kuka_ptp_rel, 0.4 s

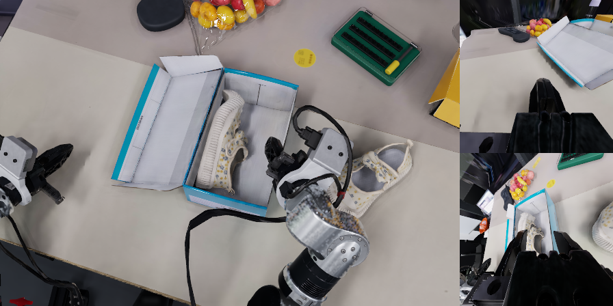R joints -72 14 -37 7 82 87 -83, 399 7 148, 70 42 -58, 7 -85 -53, 46. L joints 7 51 38 3 -35 27 -50, 287 355 68, 91 -24 -34, -25 -97 1, 0. Camera 84 -36 883, 35 15 -93, 40 -92 0

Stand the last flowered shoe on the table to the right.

R: PTP_REL {A1 -0.40, A2 5.77, A3 11.88, A4 5.62, A5 -4.96, A6 -11.92, A7 3.12}
R: GRIP(45.1)
